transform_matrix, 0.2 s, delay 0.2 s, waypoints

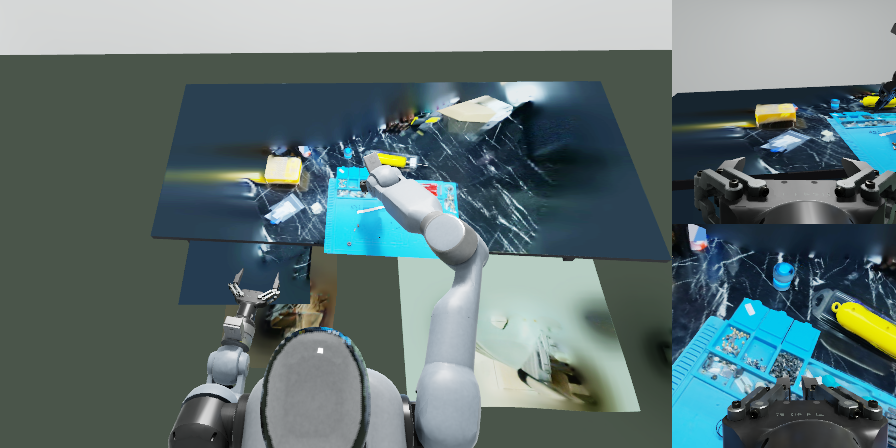R 780 -129 48, 53 9 -84, 37 -92 13, 13. L 424 207 130, 95 -15 -26, -16 -99 -2, 103. Camera -26 -32 1286, 46 1 -89, 0 -100 -1
right matrix: 0.767 0.365 0.528 0.780 0.378 -0.922 0.089 -0.129 0.519 0.131 -0.845 0.048; gripper: 0.013
left matrix: 0.254 -0.158 0.954 0.424 -0.058 -0.987 -0.149 0.207 0.965 -0.017 -0.260 0.130; gripper: 0.103

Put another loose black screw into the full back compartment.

right matrix: 0.794 0.422 0.438 0.737 0.423 -0.900 0.100 -0.154 0.437 0.106 -0.893 0.054; gripper: 0.014
